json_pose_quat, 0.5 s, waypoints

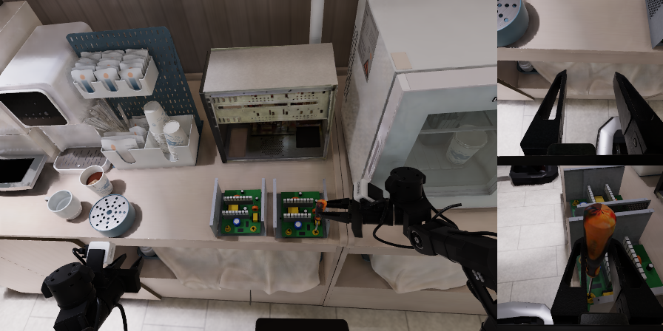R 341 -79 162, 17 96 -22, 98 -17 0, 20. L 224 358 168, 82 -2 -58, -3 -100 0, 38. Camera 0 6 845, 56 12 -82, 4 -99 -12
{"right": {"position": [0.341, -0.079, 0.162], "rotation": [0.402, -0.598, -0.501, -0.480], "gripper": 0.020}, "left": {"position": [0.224, 0.358, 0.168], "rotation": [0.006, 0.888, -0.015, 0.459], "gripper": 0.038}}

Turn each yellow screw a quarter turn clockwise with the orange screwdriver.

{"right": {"position": [0.340, -0.079, 0.152], "rotation": [0.403, -0.598, -0.500, -0.479], "gripper": 0.000}}
